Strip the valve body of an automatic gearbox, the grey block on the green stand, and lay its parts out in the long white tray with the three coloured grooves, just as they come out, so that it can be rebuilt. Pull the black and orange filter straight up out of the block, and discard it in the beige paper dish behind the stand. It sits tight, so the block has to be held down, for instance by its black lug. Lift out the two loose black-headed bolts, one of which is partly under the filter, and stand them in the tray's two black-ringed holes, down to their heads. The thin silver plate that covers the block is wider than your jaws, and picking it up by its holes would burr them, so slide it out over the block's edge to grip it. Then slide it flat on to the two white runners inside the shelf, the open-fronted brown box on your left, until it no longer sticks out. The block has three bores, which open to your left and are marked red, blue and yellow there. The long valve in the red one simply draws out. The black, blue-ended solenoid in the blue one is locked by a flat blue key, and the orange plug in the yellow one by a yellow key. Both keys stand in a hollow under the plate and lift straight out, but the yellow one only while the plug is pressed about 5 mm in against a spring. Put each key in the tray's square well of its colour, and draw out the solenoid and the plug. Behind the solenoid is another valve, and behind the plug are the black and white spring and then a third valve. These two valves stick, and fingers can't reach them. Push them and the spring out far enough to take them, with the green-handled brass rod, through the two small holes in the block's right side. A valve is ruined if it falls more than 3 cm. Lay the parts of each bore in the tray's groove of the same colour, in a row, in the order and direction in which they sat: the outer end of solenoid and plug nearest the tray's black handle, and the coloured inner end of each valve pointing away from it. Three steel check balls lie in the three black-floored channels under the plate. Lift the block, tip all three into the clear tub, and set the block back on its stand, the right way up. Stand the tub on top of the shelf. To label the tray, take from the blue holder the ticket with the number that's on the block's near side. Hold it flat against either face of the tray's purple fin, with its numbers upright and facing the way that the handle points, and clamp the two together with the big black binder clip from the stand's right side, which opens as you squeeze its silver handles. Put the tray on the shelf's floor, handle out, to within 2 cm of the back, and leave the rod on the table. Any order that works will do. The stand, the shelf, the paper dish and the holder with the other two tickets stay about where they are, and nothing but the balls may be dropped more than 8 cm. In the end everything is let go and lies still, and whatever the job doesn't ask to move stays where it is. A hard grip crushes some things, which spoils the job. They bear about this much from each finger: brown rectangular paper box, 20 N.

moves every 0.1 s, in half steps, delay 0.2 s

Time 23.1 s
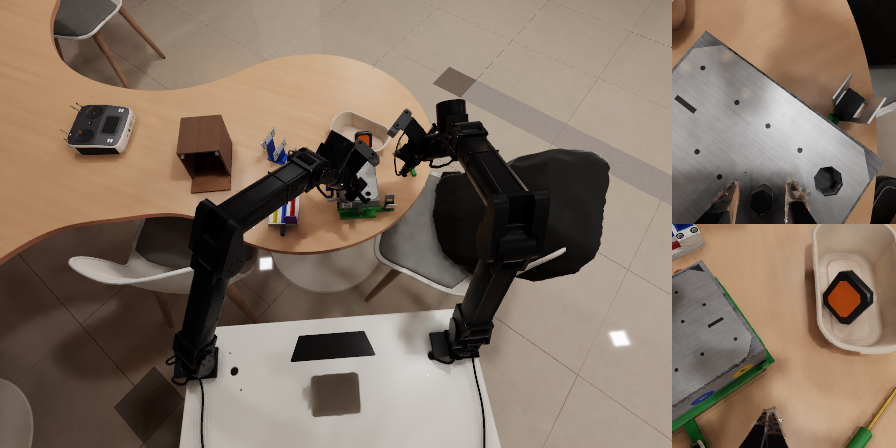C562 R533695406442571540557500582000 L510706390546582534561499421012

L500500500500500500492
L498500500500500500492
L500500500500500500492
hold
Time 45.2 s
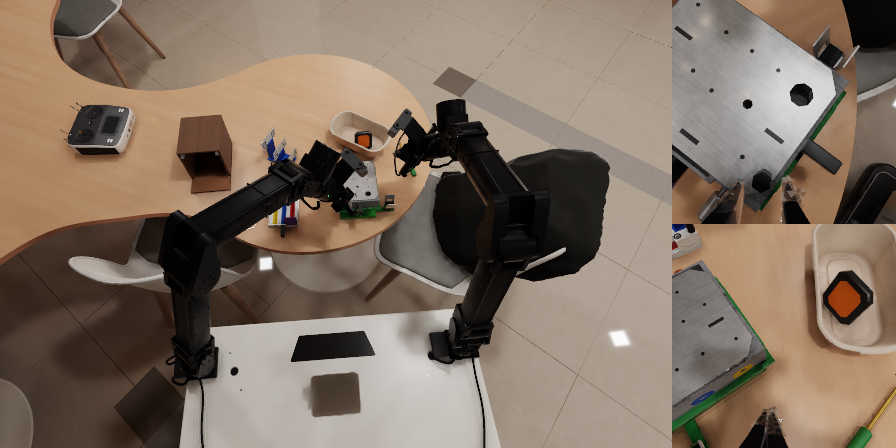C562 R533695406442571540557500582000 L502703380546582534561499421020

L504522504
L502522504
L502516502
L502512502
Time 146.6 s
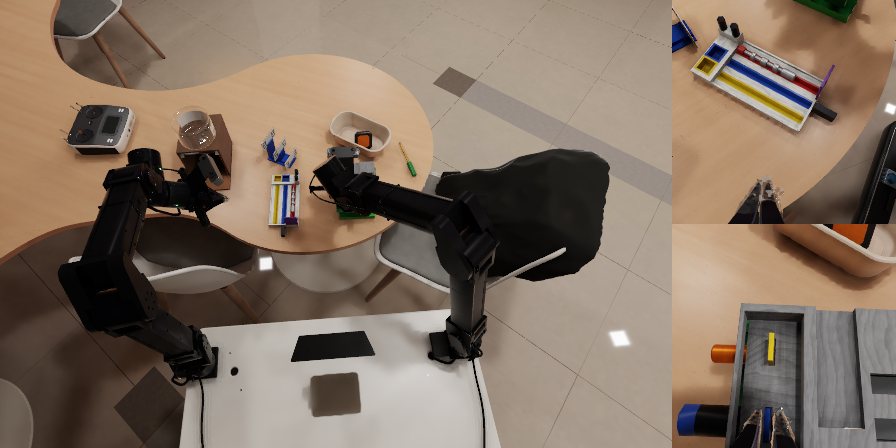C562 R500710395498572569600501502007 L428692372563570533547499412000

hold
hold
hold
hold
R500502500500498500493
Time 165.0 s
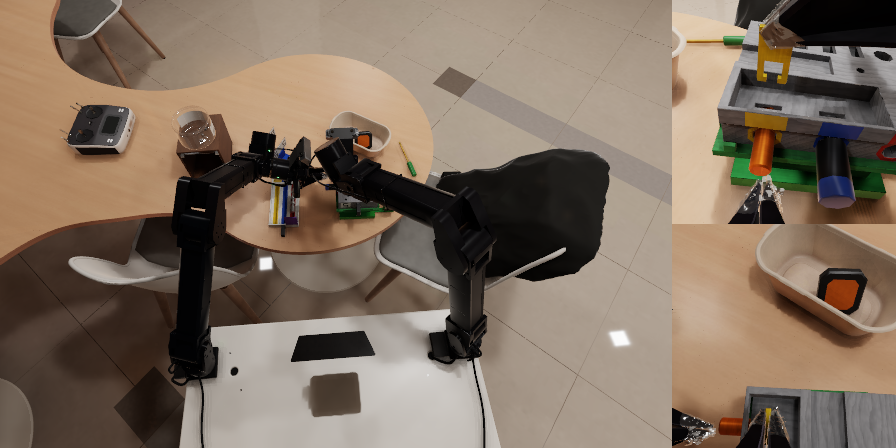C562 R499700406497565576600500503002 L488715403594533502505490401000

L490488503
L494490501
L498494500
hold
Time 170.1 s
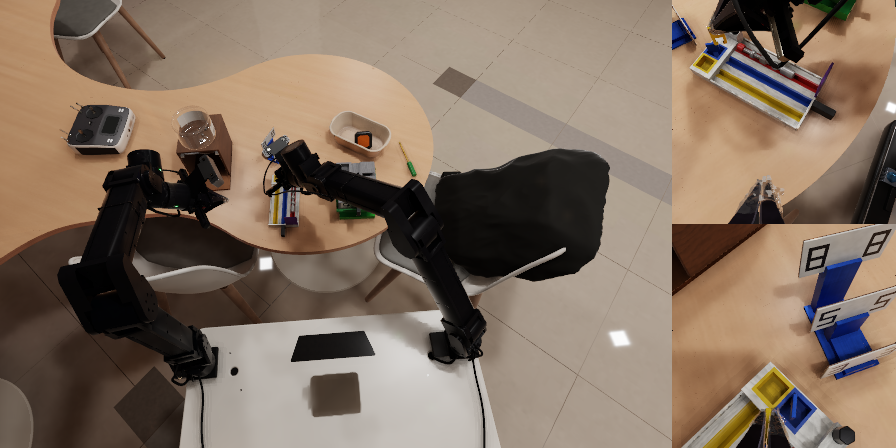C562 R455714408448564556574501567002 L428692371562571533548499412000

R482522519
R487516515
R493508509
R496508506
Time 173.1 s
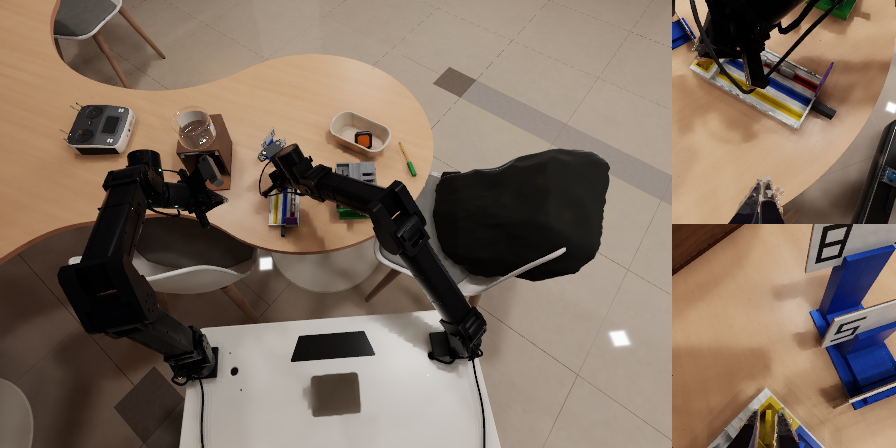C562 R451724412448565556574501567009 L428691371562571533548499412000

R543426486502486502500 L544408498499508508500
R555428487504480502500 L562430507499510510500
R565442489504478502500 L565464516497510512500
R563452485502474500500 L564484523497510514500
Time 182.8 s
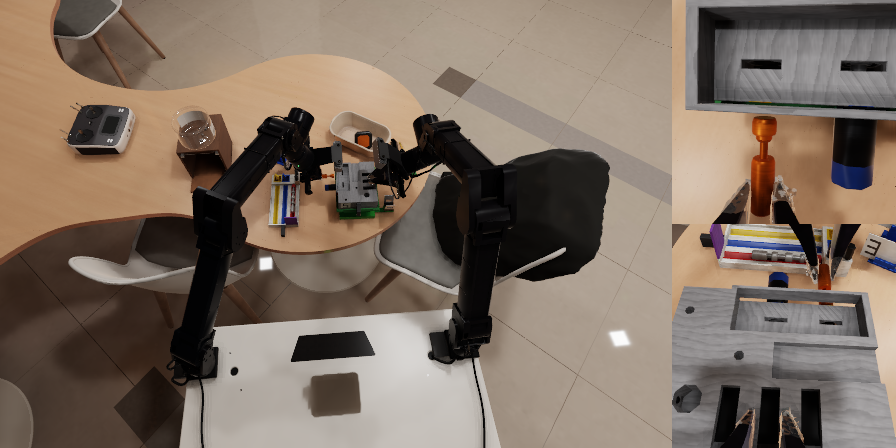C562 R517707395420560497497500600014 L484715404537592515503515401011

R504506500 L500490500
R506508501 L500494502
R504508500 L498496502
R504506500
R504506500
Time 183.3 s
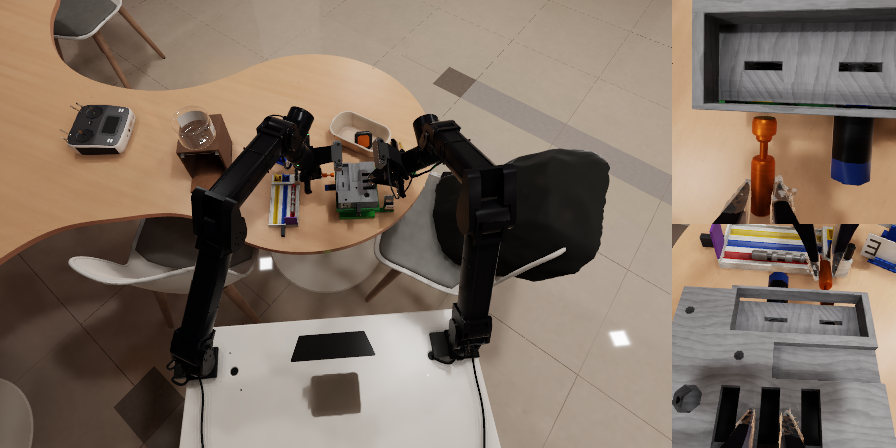C562 R517707395420560497497500600014 L484715404537592516502516401011

R504508500
R504508500
R504506500
R504506500
R504508500
R504508500 L484488495500494500500
R504506500 L471476491500490498500
R504508500 L467452489498476496500
R504508500 L469438485496464496500
R506506501 L472434478494458496500
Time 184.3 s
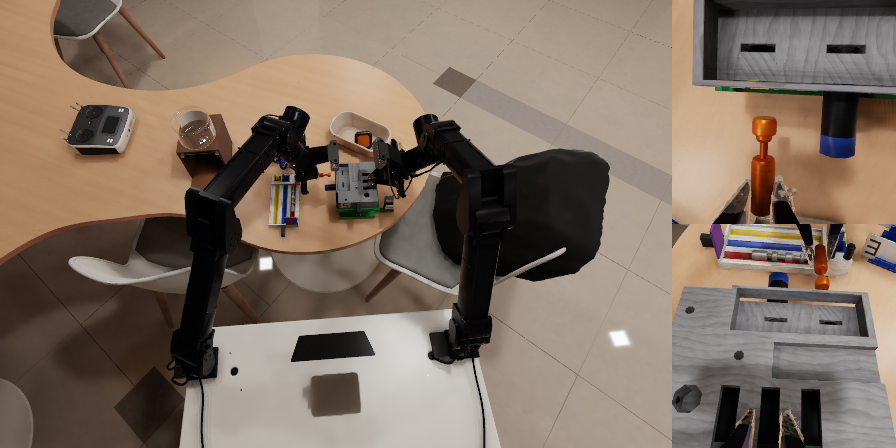C562 R517707395420560497497500600014 L479708402536591519511516402011

R504506500 L474434472494456496500
R504508500 L474438472492454495500
R506508501 L474440474492454495500
R506508501 L472450472492454495500
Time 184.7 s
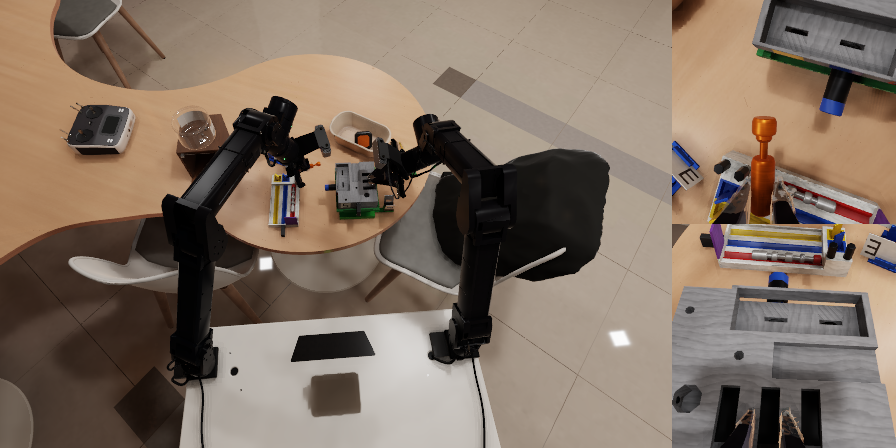C562 R517707395420560497497500600014 L475695398533591526533515407011

R504508500 L472458472492454495500
R504506500 L472474474492454495500
R504506500 L472486474492454495500
R504508500 L472502476492454495500
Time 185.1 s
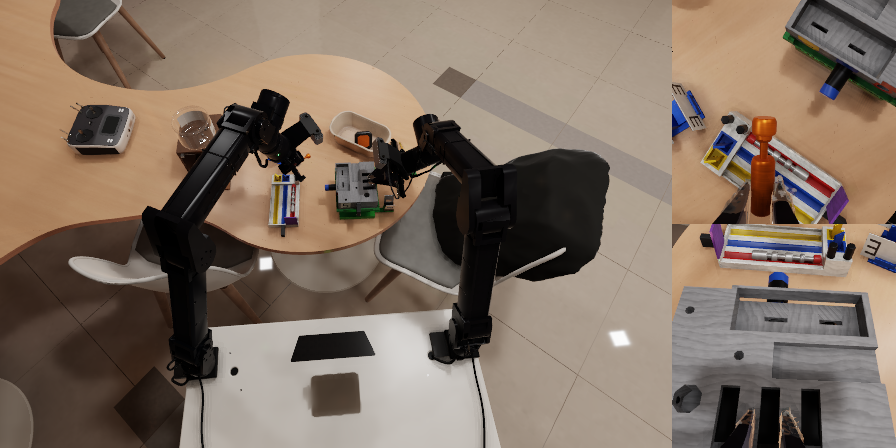C562 R517707395420560497497500600014 L469685393527591532561510421011

R504508500 L476510478495454494500
R504506500 L476526480497454494500
R504506500 L475536482497454494500
R504508500 L475550484496452496500
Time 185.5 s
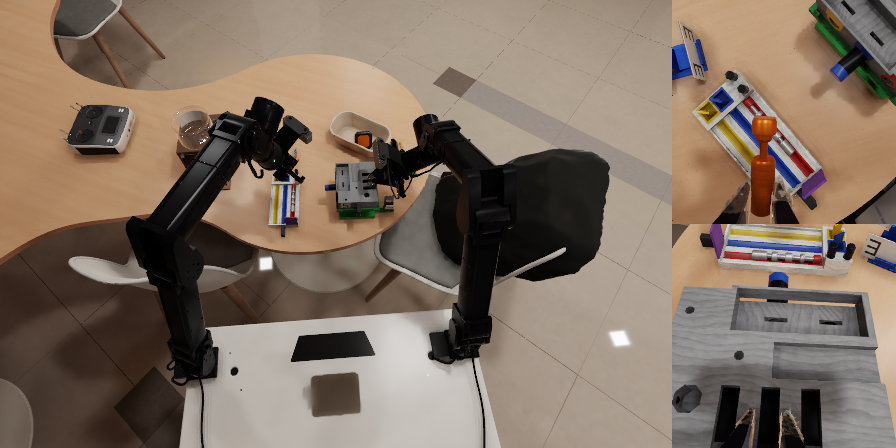C562 R517707395420560497497500600014 L464687387521591535578506437011

R504508500 L475562484496452496500
R504506500 L477570486498456496500
R504506500 L479570488501458494500
R504506500 L484552495502468496500
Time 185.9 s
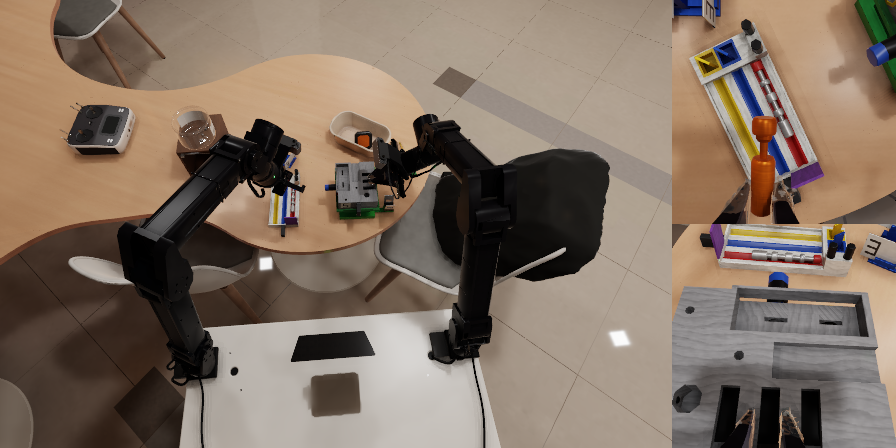C562 R517707395420560497497500600014 L458700382511593536593503463011

R504508500 L485550493500470496500
R504508500 L485554493500470496500
R506508501 L483556491498470498500
R504506500 L490532499502480498500
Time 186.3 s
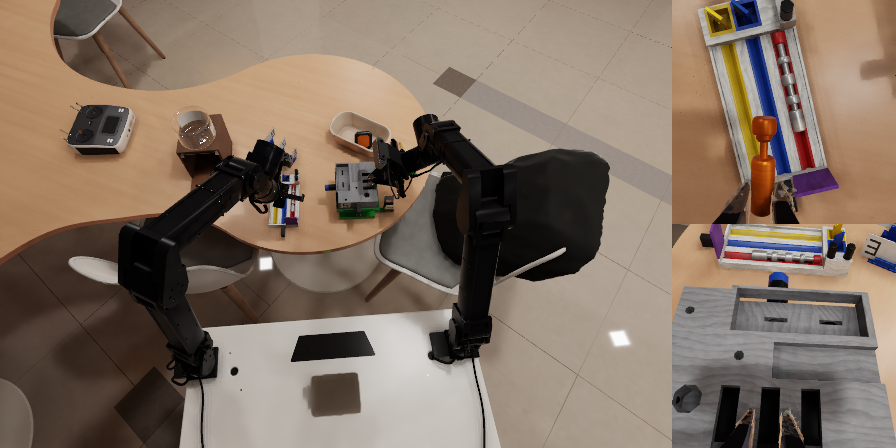C562 R517707395420560497497500600014 L456709379507593537598501478011

R504506500 L492524499502484498500
R506508501 L492528497500484498500
R504508500 L490530495500484500500
R504506500 L492526497500486500500
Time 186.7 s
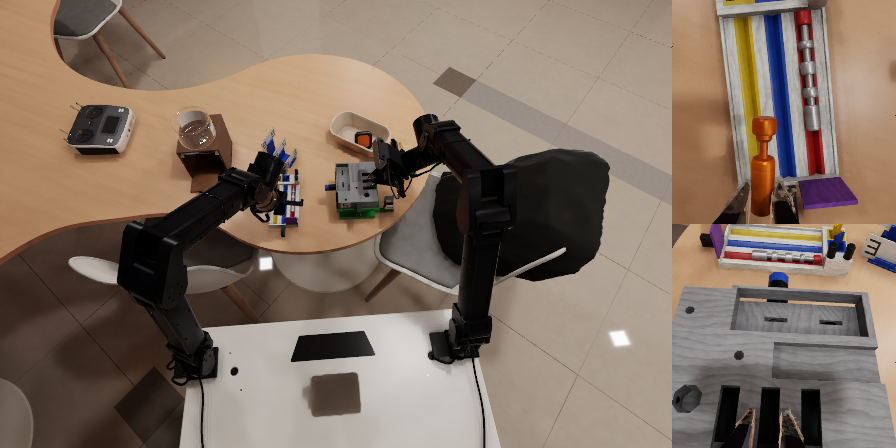C562 R517707395420560497497500600014 L454714378505593537599499489011

R504506500 L492522499500488502500
R504508500 L494516499500492502500
R504508500 L494518499500492502500
R504508500 L494522498498490502500
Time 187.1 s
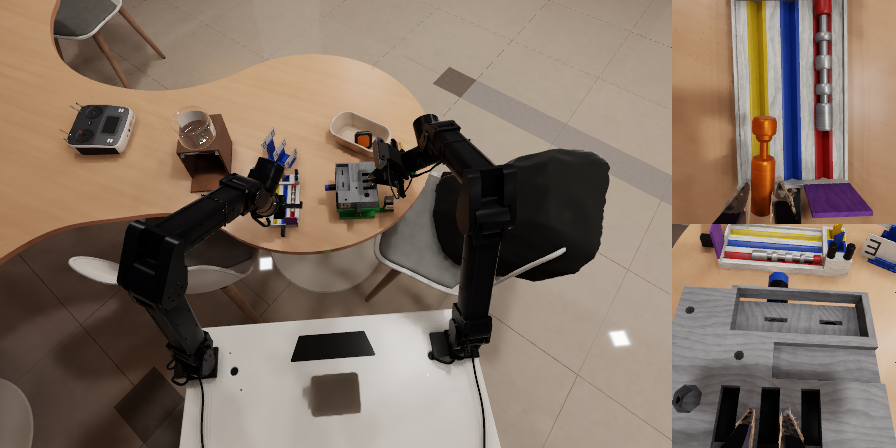C562 R517707395420560497497500600014 L453717377503593538600499495011

R506506501 L494524498498490502500
R504506500 L494524496498492502500
R504508500 L494518498500494502500
R504508500 L496512500
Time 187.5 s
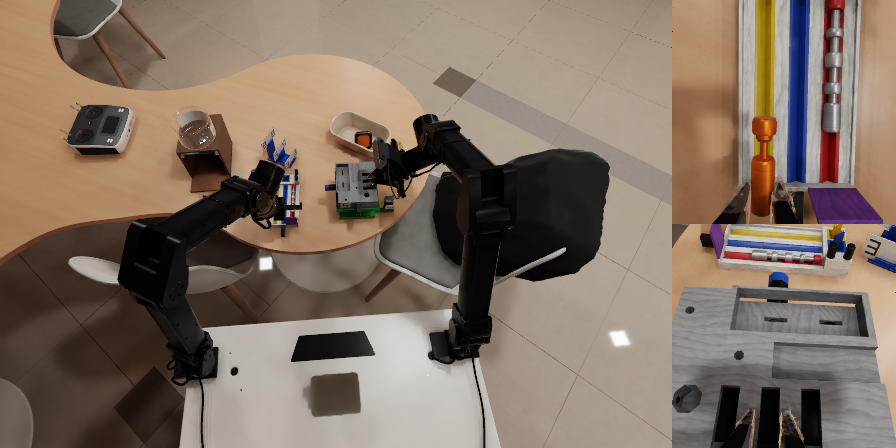C562 R517707395420560497497500600014 L452719377502593537600498499011

R504508500 L496508502
R504508500 L498508502
R504508500 L498508502
R504506500 L498508500
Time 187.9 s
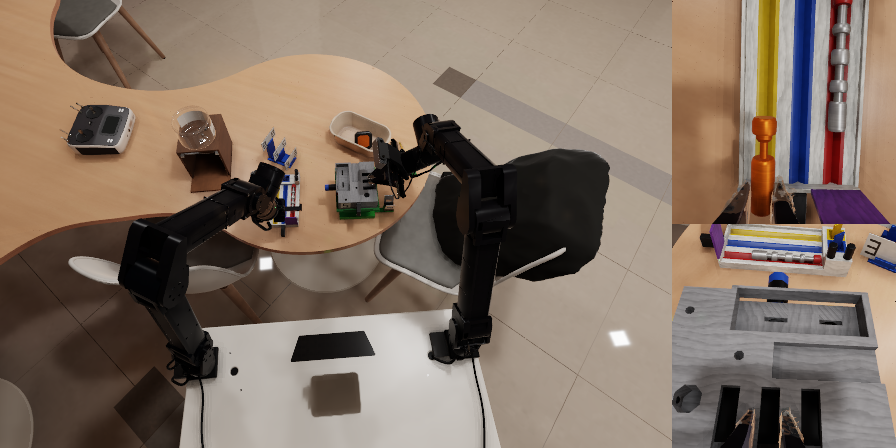C562 R517707395420560497497500600014 L452720377501593538600498500011

R504506500 L498504500
R506508501
R504508500
R504506500
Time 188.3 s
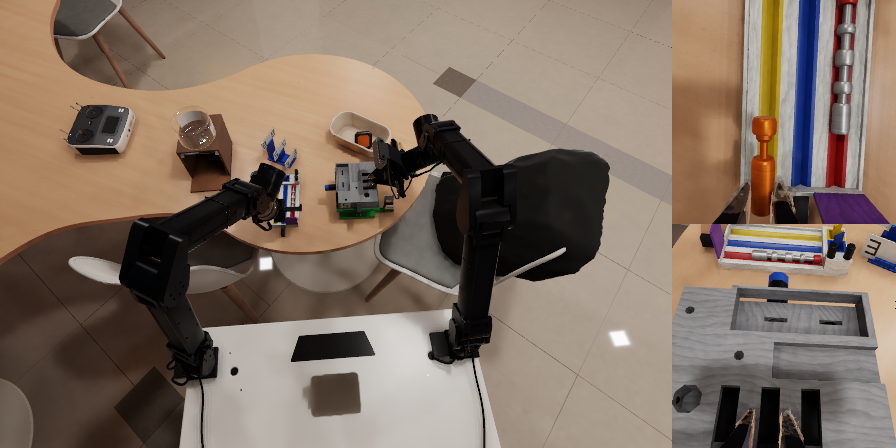C562 R517707395420560497497500600014 L452721377500593537600499501011

R504506500
R504508500
R504508500
R506508501 L500514500
R504506500 L500524500
R504506500 L500524500
R504508500 L500518502
R504508500 L500516502
R504506500 L500516500
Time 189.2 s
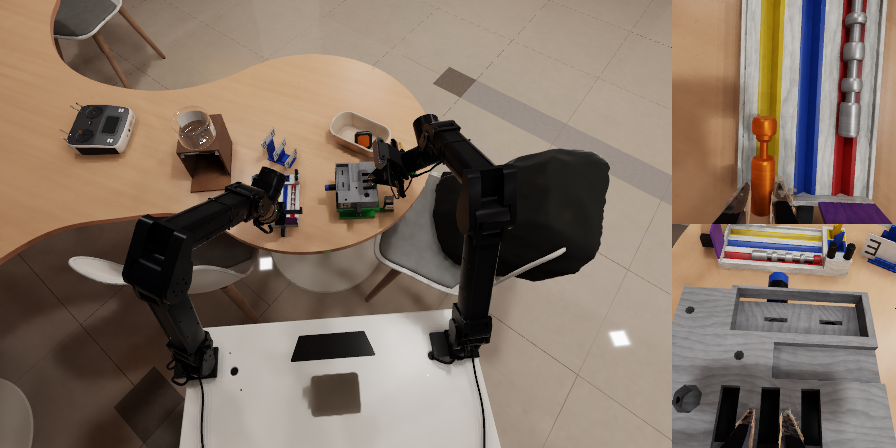C562 R517707395420560497497500600014 L452725377500593537600499501011

R504506500 L500514502
R506508501 L500514502
R504508500 L500514500
R504506500 L498510500
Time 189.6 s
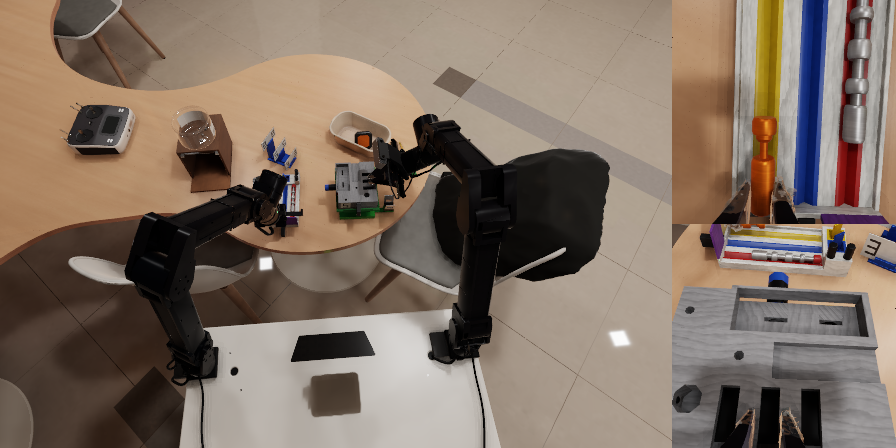C562 R517707395420560497497500600014 L452728377500593537600499501011

R504506500 L498504500
R506508501
R506508501
R504506500
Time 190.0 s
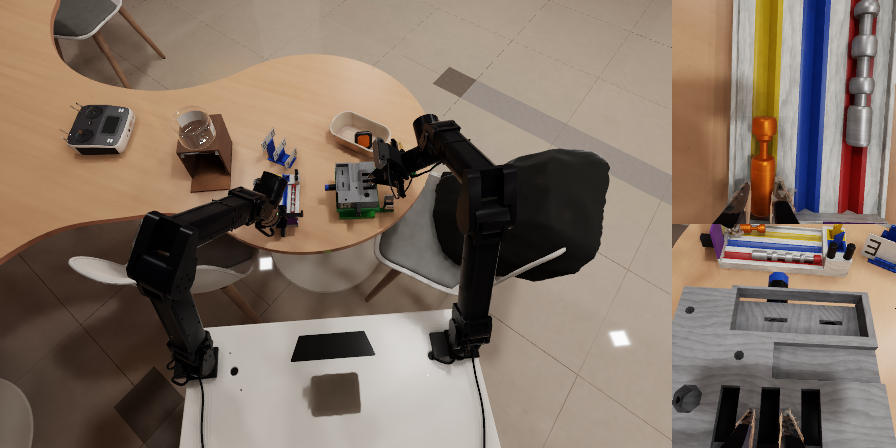C562 R517707395420560497497500600014 L452729377500593537600499501011

R504506500 L500500500500500500514
R504508500 L500500500500500500508
R504508500
R504506500
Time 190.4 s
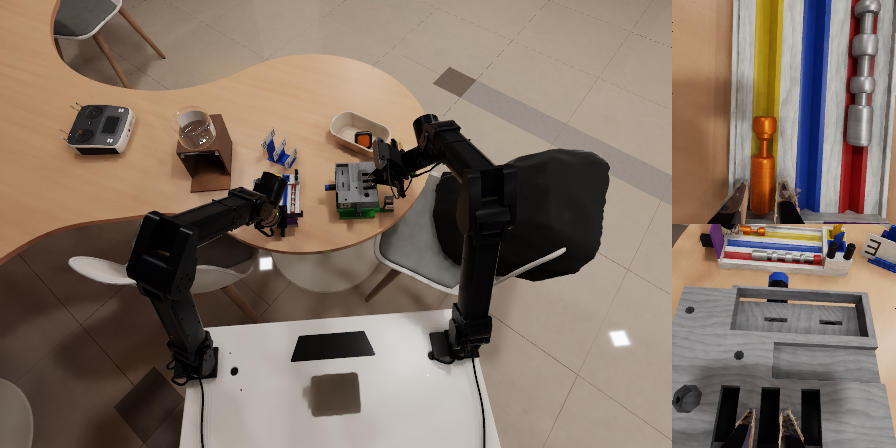C562 R517707395420560497497500600014 L452729377500593537600499501021

R504508500
R504508500
R504506500
R504506500
R506508501
R504508500
R504508500
R504506500
R504506500
R504508500
R504508500
R506506501
R506506501
R504508500
R504508500
R504506500
R504506500 L500484496
R506508501 L501466490
R506508501 L505438490500508500500
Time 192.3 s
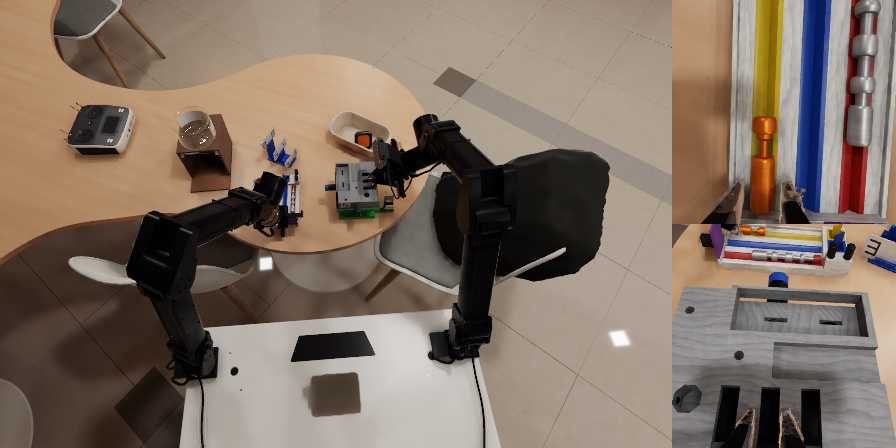C562 R517707395420560497497500600014 L452729376500593537600499501020

R504506500 L514418495500514502500
R504506500 L524402502500526504500
R504508500 L530392503498536506500
R504508500 L534402505497542508500
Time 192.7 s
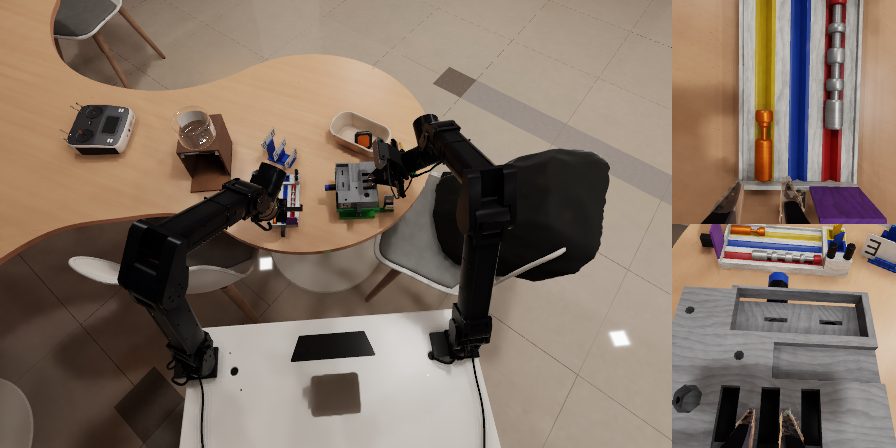C562 R517707395420560497497500600014 L455712377502592538600501491020

R504506500 L536418505497544508500
R504506500 L538450505495546508500
R504506500 L538476505495546510500
R504508500 L538494505495546510500
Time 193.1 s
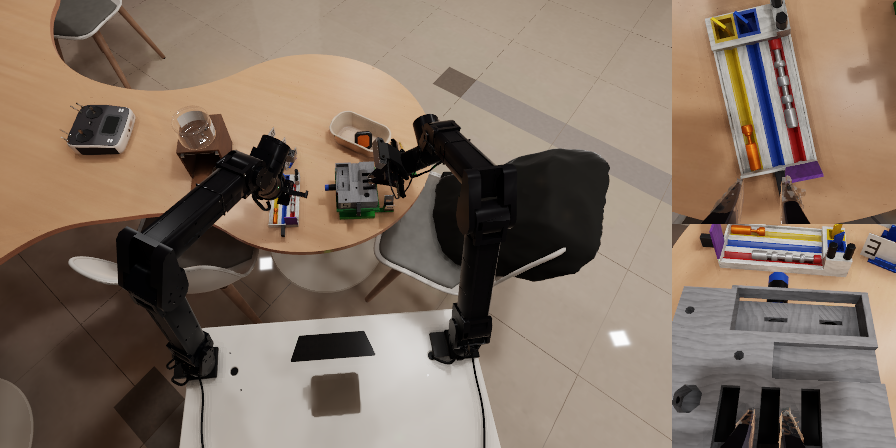C562 R517707395420560497497500600014 L460697380508592538595505469020

R504508500 L540498507497546508500
R504506500 L541500510498546506500
R506506501 L541500512499546506500
R504508500 L541500512499546506500
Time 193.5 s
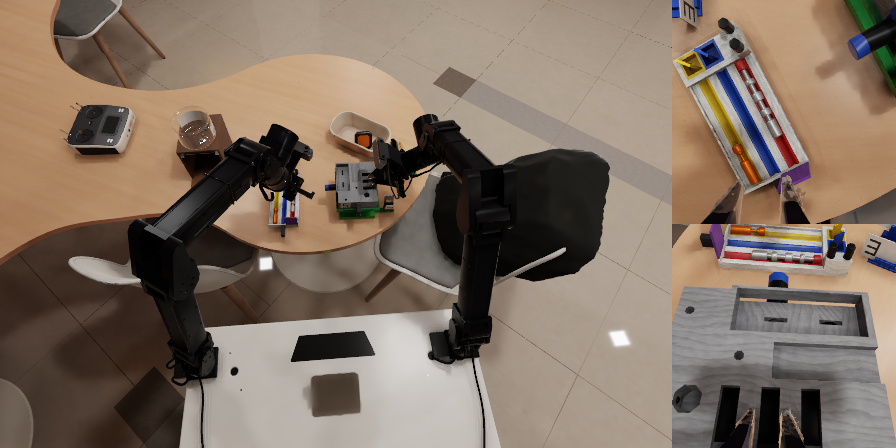C562 R517707395420560497497500600014 L467697383512593534581510442020

R504508500 L541498512499546506500
R504506500 L543498510498546506500
R504506500 L541500510497546508500
R504508500 L542504508497546508500
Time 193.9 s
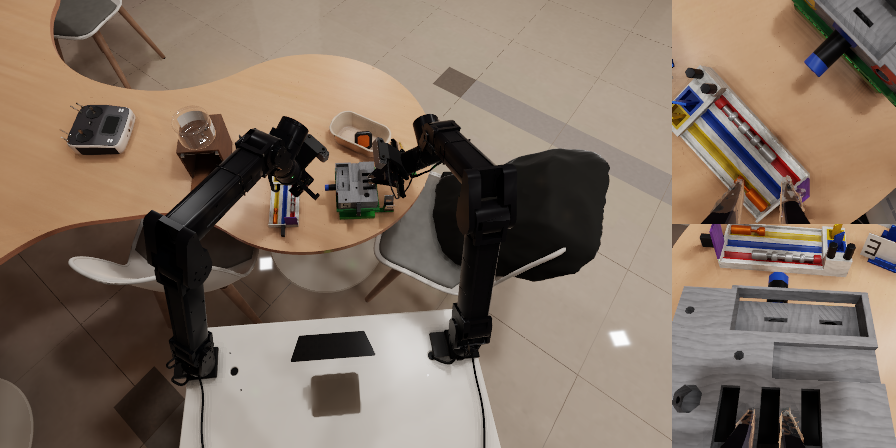C562 R517707395420560497497500600014 L473696386516594531565514425020

R504508500 L540504507498546506500
R504508500 L542510508498546506500
R504508500 L542516508498546506500
R506506501 L540526505498544506505
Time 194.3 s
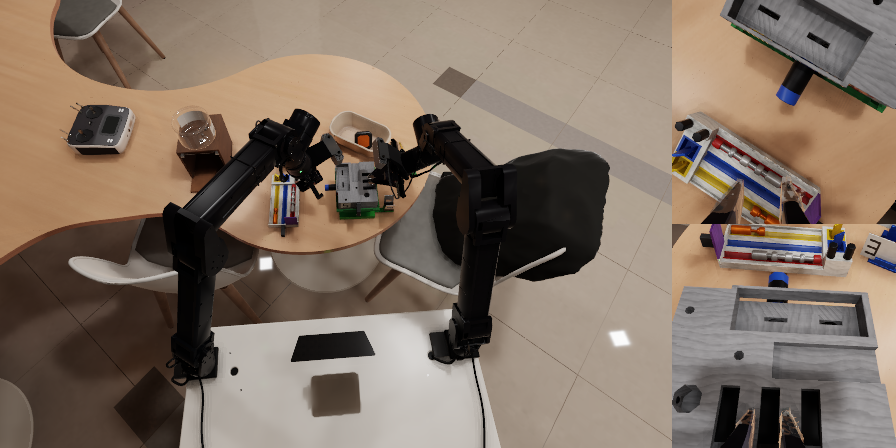C562 R517707395420560497497500600014 L480697390519595526542516411020

R504508500 L536528505498540504505
R504508500 L528522502498530502500
R504506500 L522518500498524502500
R504506500 L520514500498520500500
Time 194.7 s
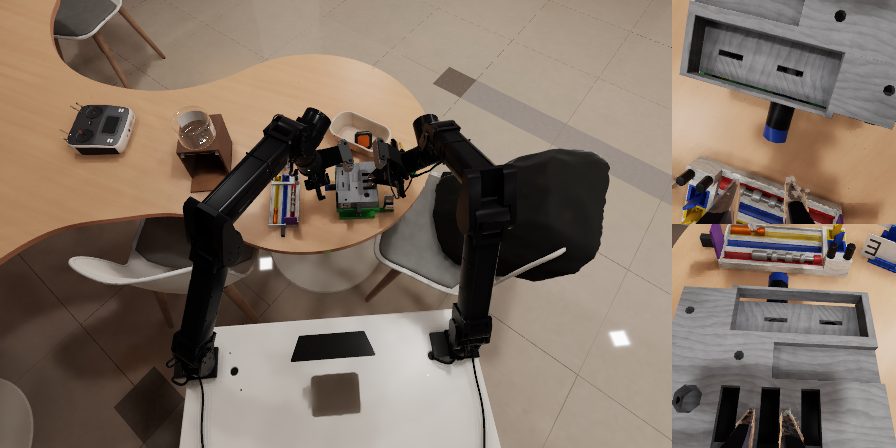C562 R517707395420560497497500600014 L486703392520596521518517403024

R504508500 L520514498498518500500
R506508501 L518512498498516500500
R506508501 L514508495498512498500
R504506500 L514508495496512498500
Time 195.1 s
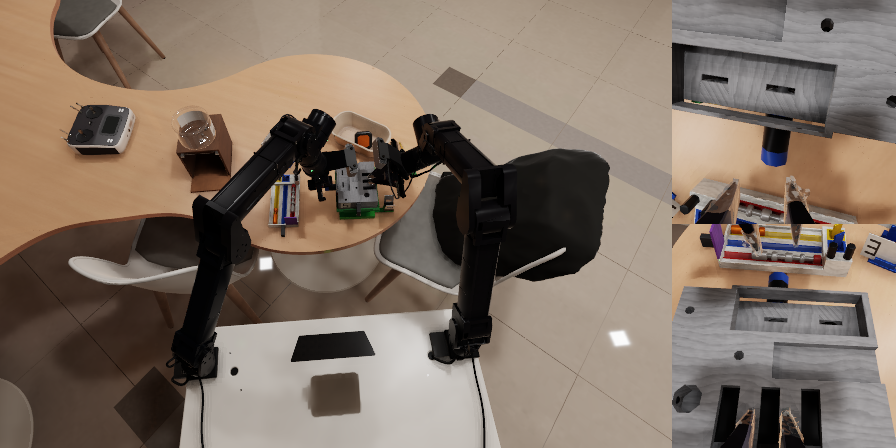C562 R517707395420560497497500600014 L488706393520596520510518402024

R504506500 L514510497498512498500
R504508500 L514512497498512498500
R504508500 L512506497498508498500
R504506500 L510502495496504498500
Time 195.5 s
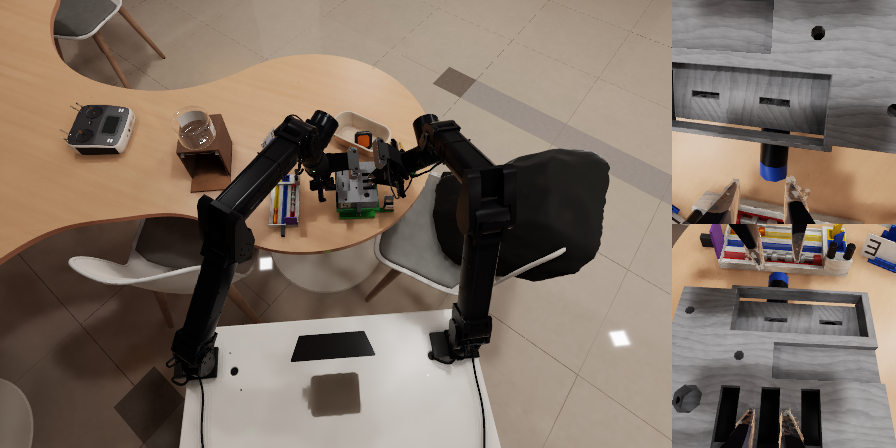C562 R517707395420560497497500600014 L489708394520596518504518402024

R504506500 L508498495
R504508500 L507498493
R504508500 L507500493
R504506500 L507498493
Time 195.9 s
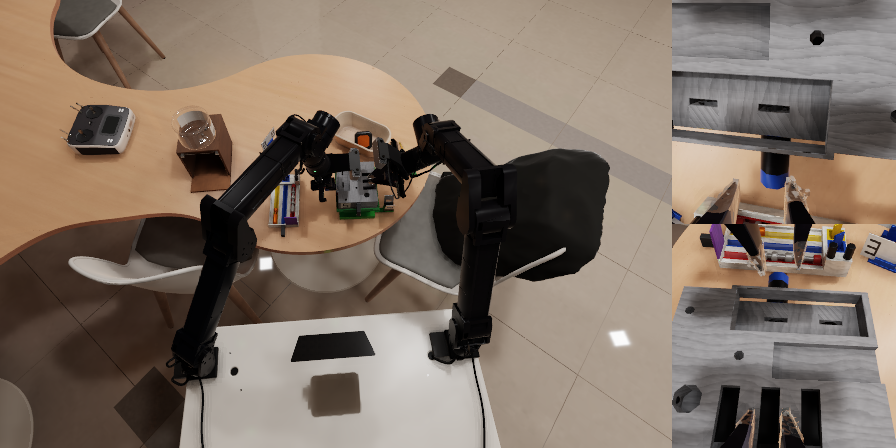C562 R517707395420560497497500600014 L490708394520596518503518402024

R506506501 L504498494
R506508501 L502500496
R504508500
R504506500
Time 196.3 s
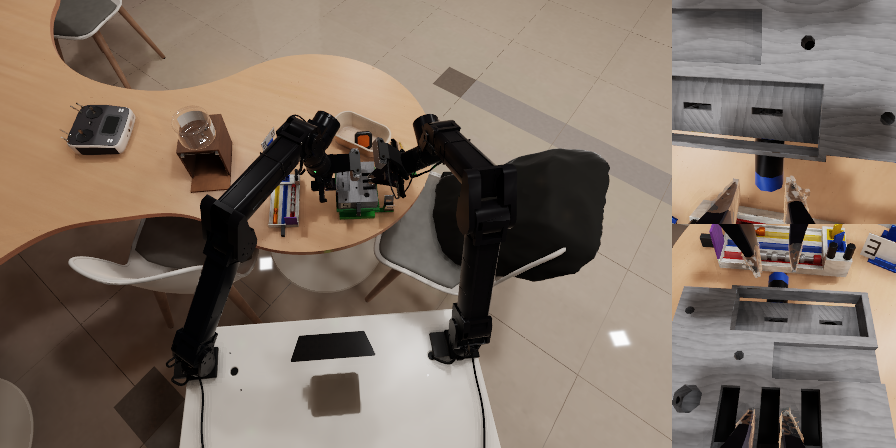C562 R517707395420560497497500600014 L490708393522596517503516401024

R504508500
R506508501
R506506501
R504506500
R504508500
R504508500 L504508502
R504508500 L506518502
R504508500 L506520502
R506506501 L506518502
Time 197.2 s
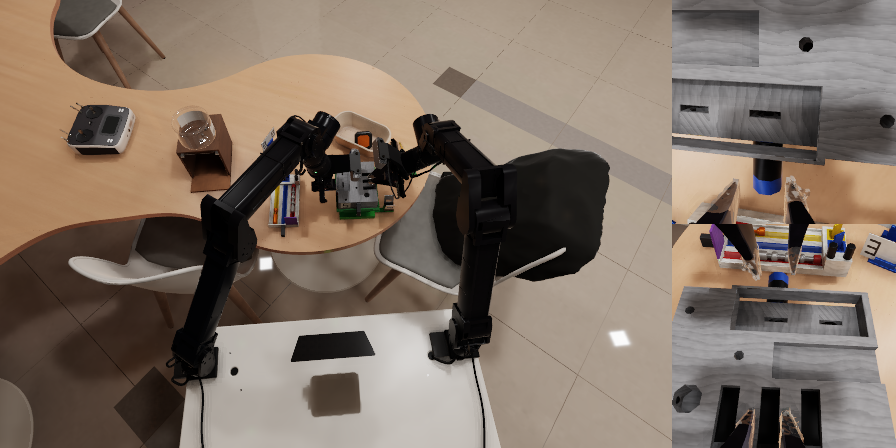C562 R517707395420560497497500600014 L491710393522596516503516401024

R504508500 L506516504
R504508500 L504518504
R504506500 L502514502
R504506500 L502514502
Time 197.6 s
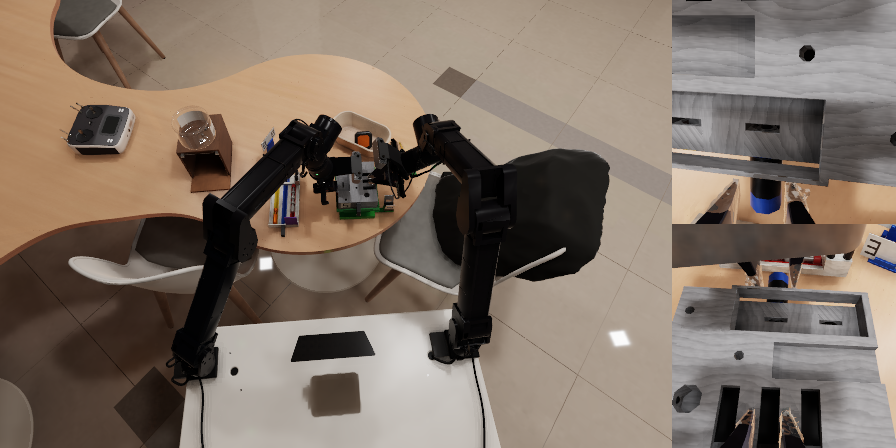C562 R517707395420560497497500600014 L492712394522596517502517401024

R506508501 L504516502
R506508501 L504514502
R504506500 L502508502
R504508500 L500504502
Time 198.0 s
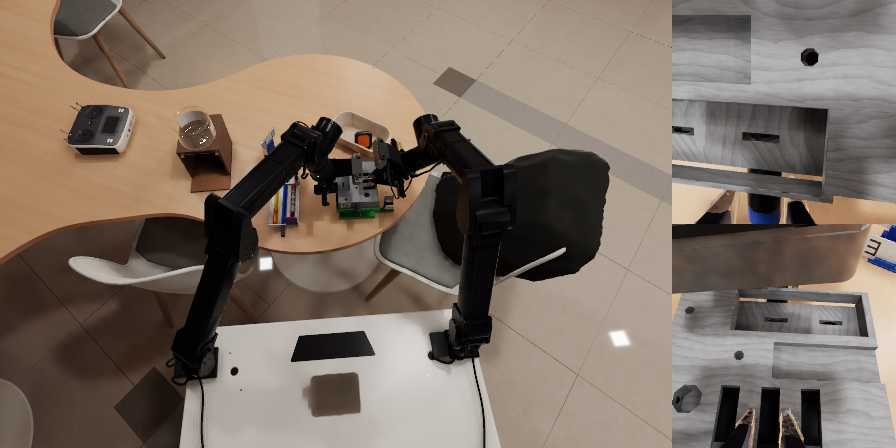C562 R517707395420560497497500600014 L492714394522596517502517401024

R504508500
R504506500
R506506501 L500502502500498500495
R506508501 L500502500500498500495
R504508500 L500502500500498500490
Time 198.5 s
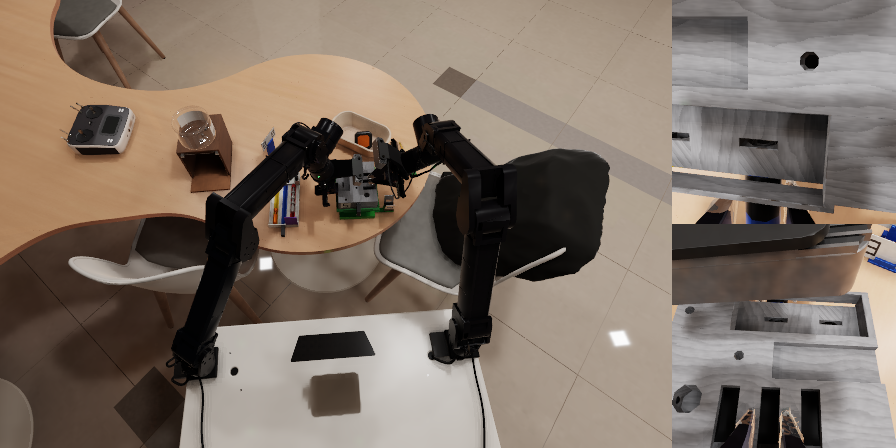C562 R517707395420560497497500600014 L492714394522596516502516401023

R504506500 L500502500500498500490
R504508500 L498500502502500500491
R506508501 L500500502502500500495
R504508500 L500500502502500500495
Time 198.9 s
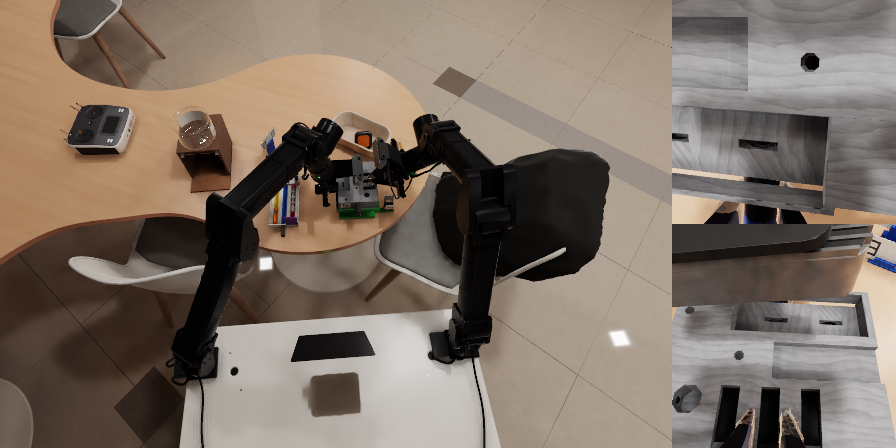C562 R517707395420560497497500600014 L492714394522596516503516401017

R504506500 L500500502500500500495
R506506501 L500500502500500500505
R506508501
R504508500
R504506500
R504506500
R504508500
R504508500
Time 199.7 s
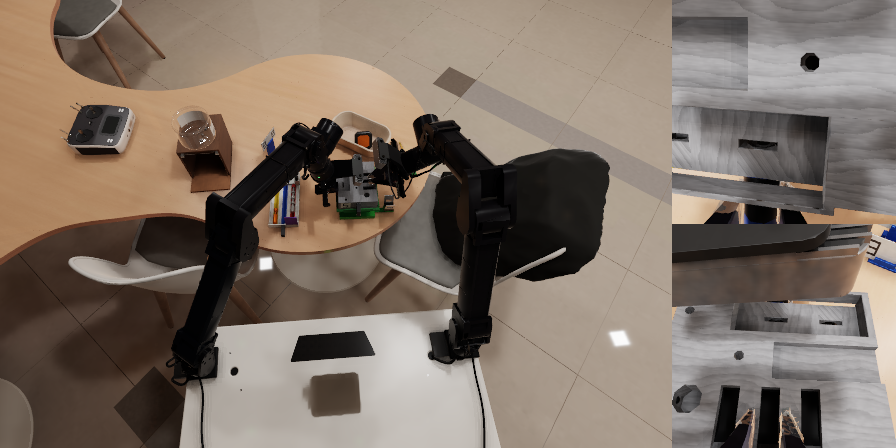C562 R517707395420560497497500600014 L492714394522596516503516401017

R504508500
R504506500
R504506500
R504508500
R504508500
R506508501 L492500499
R506508501 L486498499
R504506500 L480498498
R504506500 L472500498
R504508500 L464500497
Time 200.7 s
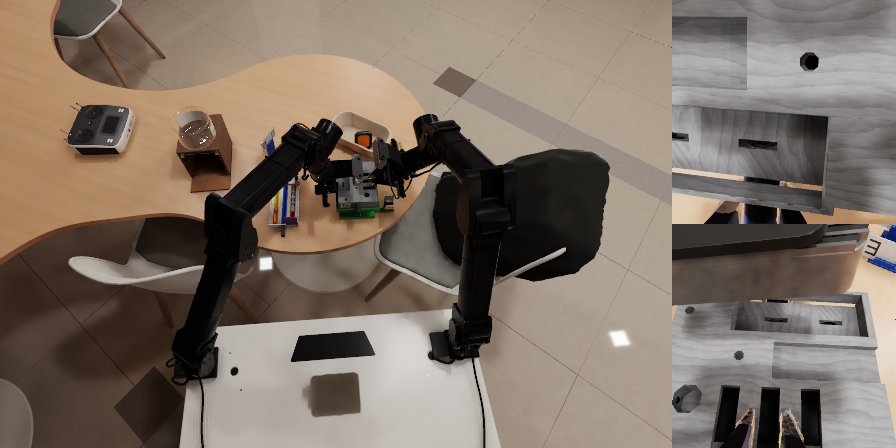C562 R517707395420560497497500600014 L492714394524596517502517401018

R504508500 L456500496499498506500
R506506501 L462500497499498508500
R506506501 L474498496
R504508500 L478496496
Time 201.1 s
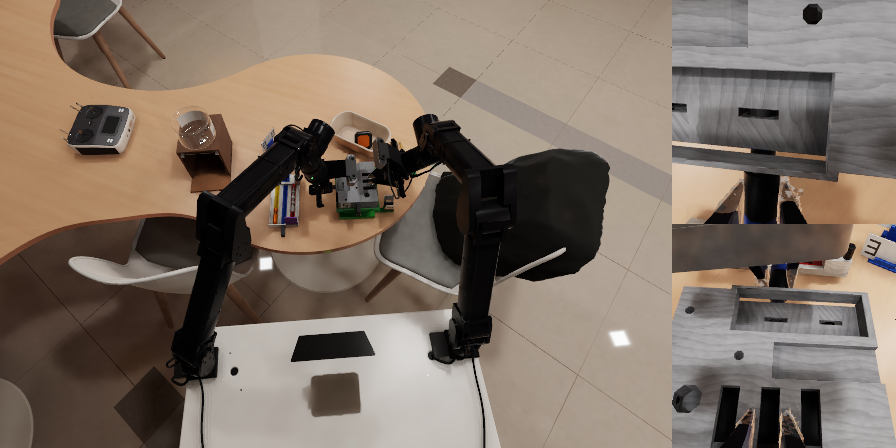C562 R517707395420560497497500600014 L488715394524596517503517401017

R504508500 L474496496
R504506500 L474496496
R506508501 L476494496
R504508500 L480494496
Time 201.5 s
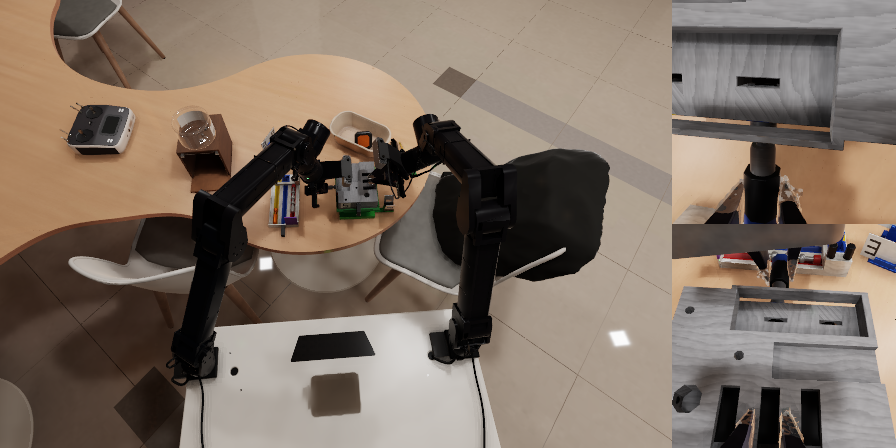C562 R517707395420560497497500600014 L485715394522596517503517401017

R504506500 L490492495
R504508500 L496490496
R506508501 L498490496
R506508501 L496490496
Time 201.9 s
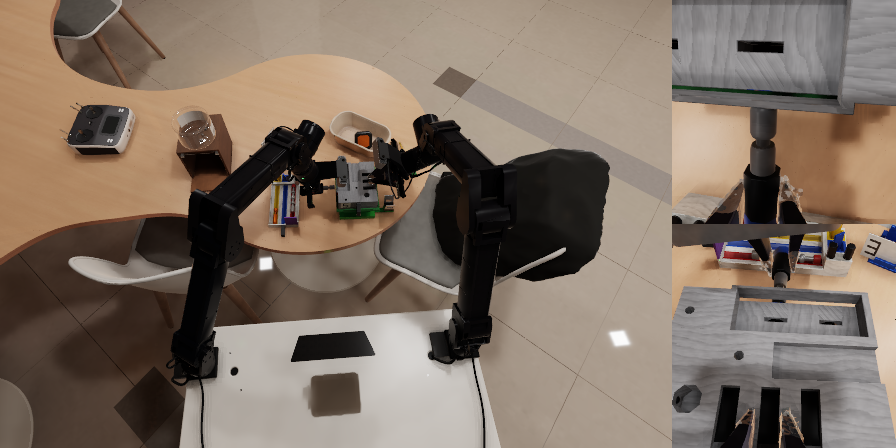C562 R517707395420560497497500600014 L482716394522596517503517401017

R504506500 L499490494
R504506500 L499492494
R504508500 L498498496
R504508500
R506506501
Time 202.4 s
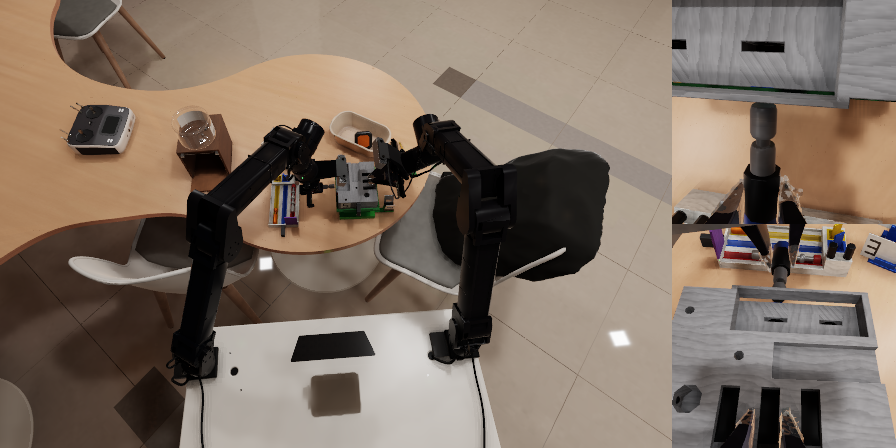C562 R517707395420560497497500600014 L482714394522596517503517402017

R506506501
R504508500
R504506500
R504506500
R506508501
R504508500
R512488501 L486484497498494500500
R518470502 L470468495498490500500
R528454506498514500500 L468438493496476498500
R529440510499524508500 L473418490492464497500
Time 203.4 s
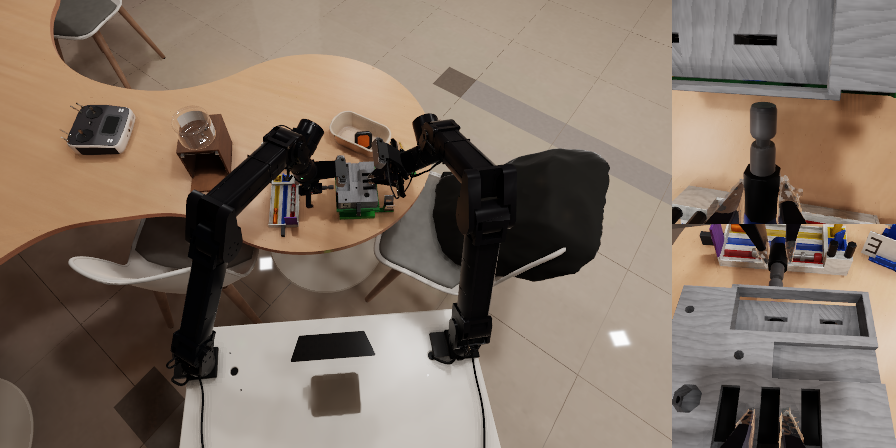C562 R518707395423564497497500600014 L480712393521596517504516401017

R526426520501534512500 L477422486490456499500
R522422526503540514500 L475436482490454501500
R524428526503542514500 L475464482490454501500
R524430526503542514500 L475480484490454501500
